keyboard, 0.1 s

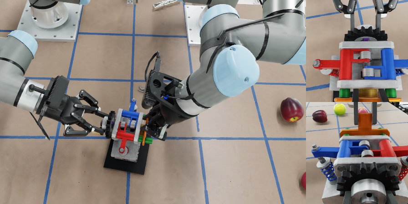R -101 641 292, 87 47 -15, -16 0 -99, 42. L 22 586 271, -47 88 7, 17 1 99, 25. Camera 799, 6 87 50, 100 -6 0

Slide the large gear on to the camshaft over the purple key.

R> d1 x12 L> x13
